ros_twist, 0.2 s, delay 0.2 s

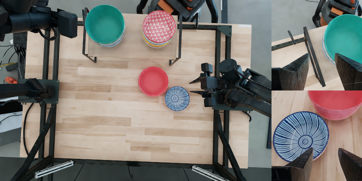R 44 -263 110, -11 68 -72, 99 6 -10, 34. L 243 236 334, 48 -27 -83, -32 -94 12, 35. Camera 3 -6 799, 2 1 -100, 3 -100 -1

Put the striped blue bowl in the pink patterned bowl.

right_twist: {linear: {x: 0.004, y: 0.047, z: -0.039}, angular: {x: 0.01, y: -0.01, z: 0.01}}
right_gripper: {position: 0.036}
left_twist: {linear: {x: 0.000, y: 0.000, z: 0.000}, angular: {x: -0.01, y: -0.02, z: -0.03}}
left_gripper: {position: 0.036}
